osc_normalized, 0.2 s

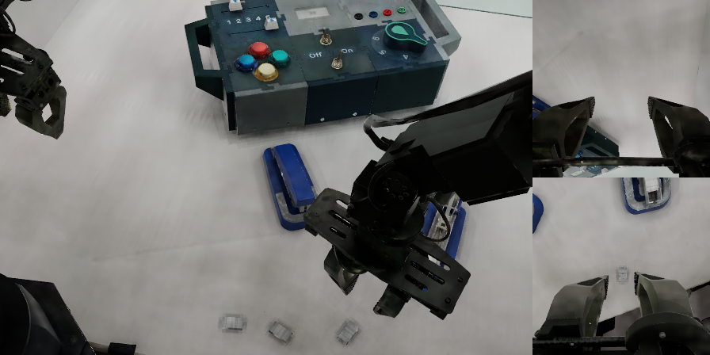R 135 -40 64, 0 0 -100, -54 -84 0, 29. L 253 338 163, 18 -5 -98, 33 94 2, 68. Camera -104 37 567, 60 7 -80, 11 -99 0

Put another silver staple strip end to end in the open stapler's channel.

[-0.019, 0.024, -0.073, 0.004, -0.002, 0.004, 0.11, 0.000, 0.000, 0.000, 0.000, 0.000, 0.000, -1.00]
